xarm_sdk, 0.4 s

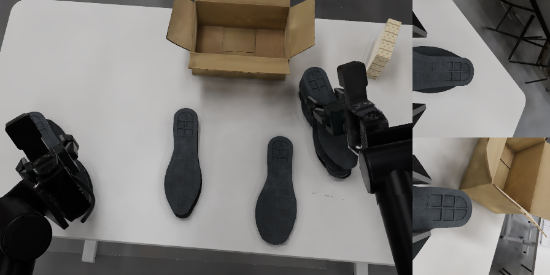R 656 -175 82, 64 34 -68, 47 -88 0, 57. L 431 375 127, 51 49 -71, 69 -73 0, 78. Camera 142 6 1094, 36 5 -93, 15 -99 0
right.set_servo_cartesian([655.5, -175.4, 82.1, 179.6, -46.8, 28.4])
right.set_gripper_position(453)
left.set_servo_cartesian([431.4, 375.4, 127.3, 180.0, -45.0, 43.4])
left.set_gripper_position(625)

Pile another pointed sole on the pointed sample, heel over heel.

right.set_servo_cartesian([655.8, -175.9, 92.5, 179.4, -46.9, 28.4])
right.set_gripper_position(212)
left.set_servo_cartesian([431.3, 375.0, 127.2, 179.9, -44.9, 43.5])
left.set_gripper_position(632)
